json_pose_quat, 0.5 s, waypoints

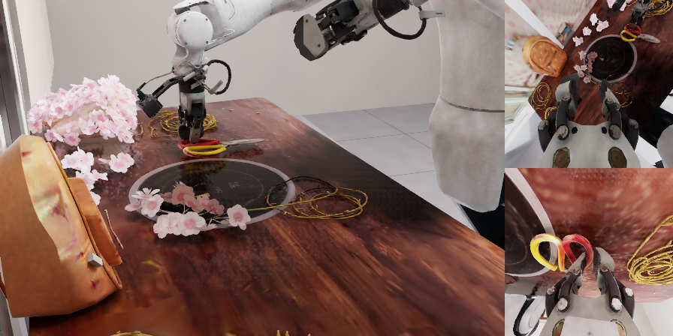R 414 -403 24, 3 3 -100, 5 -100 -3, 12. L 352 14 297, 59 -56 -58, -79 -56 -25, 35. Camera 747 725 438, -36 -85 -38, -92 39 0
{"right": {"position": [0.414, -0.403, 0.024], "rotation": [0.015, -0.999, -0.023, -0.016], "gripper": 0.012}, "left": {"position": [0.352, 0.014, 0.297], "rotation": [0.102, 0.764, -0.457, 0.445], "gripper": 0.035}}

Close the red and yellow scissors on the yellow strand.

{"right": {"position": [0.414, -0.406, 0.014], "rotation": [0.014, -1.000, -0.021, -0.014], "gripper": 0.000}, "left": {"gripper": 0.036}}
